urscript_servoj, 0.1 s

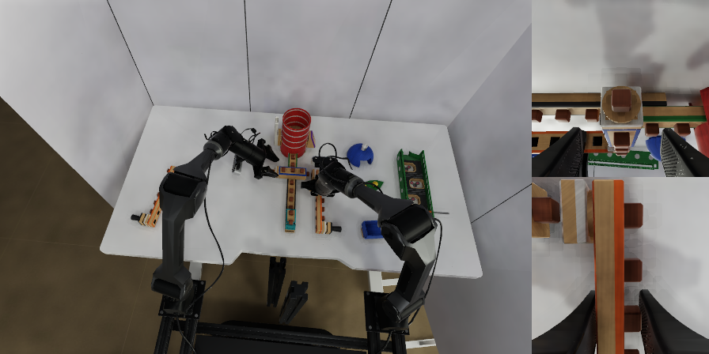R joints 34 110 -73 -13 46 43, 353 -104 30, 26 1 -97, 0 -100 -1, 27. L joints -14 122 -92 -49 61 -79, 417 56 64, 1 -70 -72, 100 0 2, 55. Camera -149 49 993, 49 3 -87, 7 -100 1
servoj([0.5977, 1.9144, -1.2814, -0.2296, 0.8050, 0.7584]) # right
rq_move(187) # right
servoj([-0.2416, 2.1255, -1.6133, -0.8582, 1.0616, -1.3778]) # left
rq_move(115) # left

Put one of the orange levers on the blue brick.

servoj([0.5937, 1.9231, -1.2848, -0.2444, 0.8161, 0.7635]) # right
rq_move(255) # right
servoj([-0.2419, 2.1293, -1.6147, -0.8599, 1.0625, -1.3815]) # left
rq_move(114) # left
